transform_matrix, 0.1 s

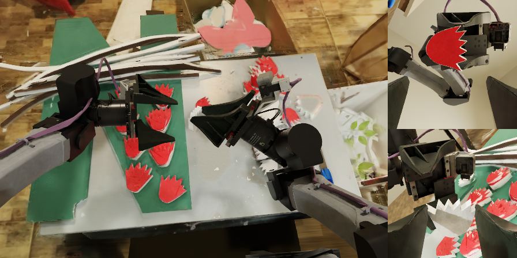R 333 -75 200, 60 79 13, 68 -42 -61, 52. L 326 -6 193, 5 -98 -19, 57 -13 81, 87. Camera 105 -42 700, 36 -2 -93, -7 -100 0
right matrix: 0.421 0.677 0.604 0.333 -0.456 -0.418 0.786 -0.075 0.784 -0.606 0.132 0.200; gripper: 0.052
left matrix: 0.817 0.574 0.048 0.326 0.150 -0.132 -0.980 -0.006 -0.556 0.808 -0.195 0.193; gripper: 0.087

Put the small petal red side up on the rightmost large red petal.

right matrix: 0.421 0.678 0.603 0.332 -0.456 -0.417 0.787 -0.077 0.784 -0.606 0.133 0.201; gripper: 0.045
left matrix: 0.804 0.593 0.037 0.325 0.147 -0.138 -0.979 -0.011 -0.576 0.793 -0.198 0.190
